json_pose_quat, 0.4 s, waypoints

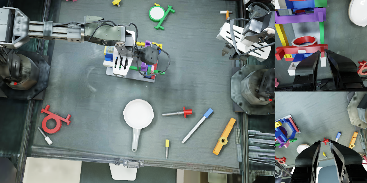R 47 -279 264, 3 12 -99, -40 -91 -12, 18. L 38 59 160, 0 -2 -100, -99 11 0, 8. Camera -272 -11 1031, 23 1 -97, 7 -100 0
{"right": {"position": [0.047, -0.279, 0.264], "rotation": [0.062, -0.976, 0.206, -0.003], "gripper": 0.018}, "left": {"position": [0.038, 0.059, 0.160], "rotation": [0.005, 0.666, -0.746, 0.008], "gripper": 0.008}}

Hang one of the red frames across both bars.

{"left": {"position": [0.039, 0.069, 0.151], "rotation": [-0.001, 0.666, -0.746, 0.000], "gripper": 0.000}}
